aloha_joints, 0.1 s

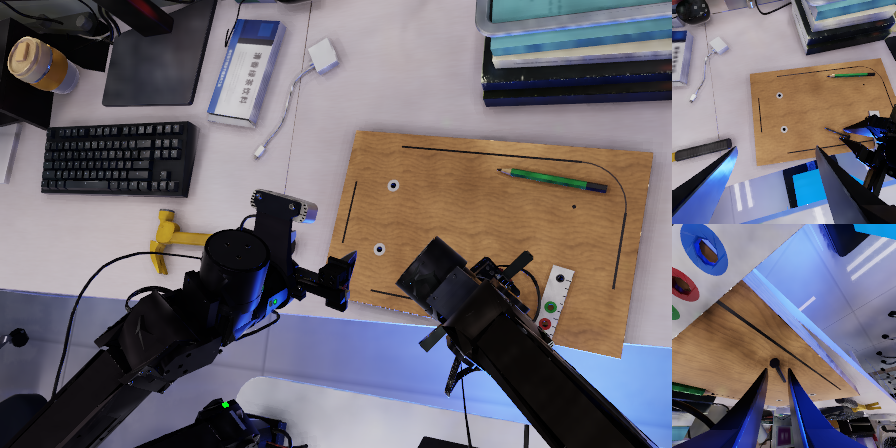R joints 53 103 64 -29 3 -173, 243 12 38, 25 25 -93, -72 70 0, 22. L joints -35 63 54 -44 -15 -17, 262 173 173, 57 -13 -81, -22 -97 0, 88. Camera 156 -177 830, 18 44 -88, 14 -90 -42
[-0.602, 1.093, 0.935, -0.775, -0.254, -0.298, 1.00, 0.921, 1.795, 1.117, -0.512, 0.048, -3.019, 0.25]

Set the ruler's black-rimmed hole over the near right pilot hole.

[-0.602, 1.093, 0.935, -0.775, -0.254, -0.298, 1.00, 0.922, 1.800, 1.110, -0.509, 0.050, -3.019, 0.25]
